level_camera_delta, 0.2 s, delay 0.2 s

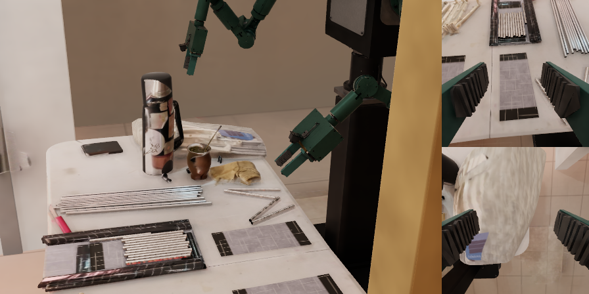R -119 643 2179, -23 97 -7, -20 3 98, 80. L 167 694 1443, -70 70 -13, -16 1 99, 56. Camera 915, 0 41 91, 100 0 0

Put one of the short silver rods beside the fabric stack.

R501501502500500500500 L490542611503507482499
